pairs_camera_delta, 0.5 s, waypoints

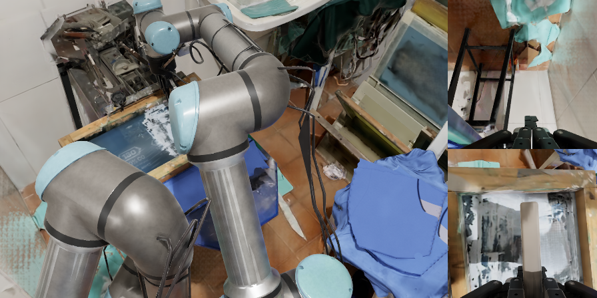R -156 -142 1325, 13 75 64, 49 51 -70, 19. L -292 190 1222, -46 -15 87, -81 47 -35, 1. Camera 1081, 0 -59 -81

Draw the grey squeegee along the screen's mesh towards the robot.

R: position x=+2 y=-1 z=-2 rotation rx=+0.2 ry=-0.1 rz=+0.0 grip=-19 | L: position x=+0 y=+0 z=+0 rotation rx=+0.1 ry=+0.0 rz=+0.0 grip=-1
